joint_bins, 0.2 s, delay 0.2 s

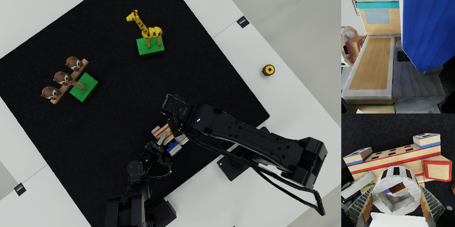R joints 31 96 73 -59 -13 40, 269 -71 142, 1 27 -96, -16 -95 -27, 57. L joints -27 116 19 81 38 105, 272 7 64, 38 -89 -24, -2 25 -97, 62. Camera 294 -49 833, 5 -3 -100, -57 -82 0

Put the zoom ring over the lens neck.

128 128 125 133 127 128 98 128 128 128 128 128 128 116
